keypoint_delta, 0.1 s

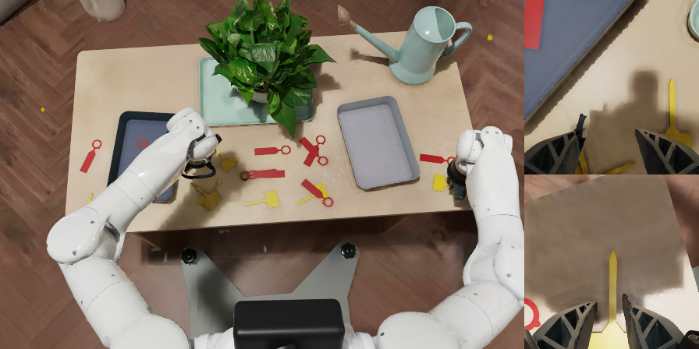R 527 1164 356, 13 99 -3, -26 1 -97, 20. L -180 1108 397, -10 99 11, 78 1 62, 41. Camera 1177, 0 95 31, 100 0 0

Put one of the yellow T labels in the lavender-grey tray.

R503502498495500478505500517 L542499495499500500499500500
